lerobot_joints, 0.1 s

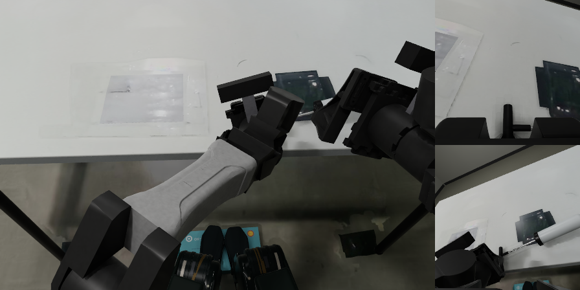R joints 10 77 70 -18 -3 24, 404 -152 198, 88 21 -42, 3 -92 -39, 73. L joints -37 129 103 -13 -32 -37, 513 -47 26, 84 4 -54, 17 -97 19, 12. Camera 65 33 639, 57 -1 -82, -1 -100 0
{"right_j1.pos": 10.3, "right_j2.pos": 77.1, "right_j3.pos": 69.9, "right_j4.pos": -17.9, "right_j5.pos": -2.7, "right_j6.pos": 24.1, "right_grip.pos": 99, "left_j1.pos": -36.8, "left_j2.pos": 129.4, "left_j3.pos": 103.0, "left_j4.pos": -13.4, "left_j5.pos": -32.2, "left_j6.pos": -37.0, "left_grip.pos": 16}

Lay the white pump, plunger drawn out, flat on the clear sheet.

{"right_j1.pos": 14.1, "right_j2.pos": 79.8, "right_j3.pos": 62.7, "right_j4.pos": 0.1, "right_j5.pos": -1.8, "right_j6.pos": 33.8, "right_grip.pos": 99, "left_j1.pos": -32.8, "left_j2.pos": 119.8, "left_j3.pos": 97.6, "left_j4.pos": -20.5, "left_j5.pos": -25.8, "left_j6.pos": -47.7, "left_grip.pos": 0}
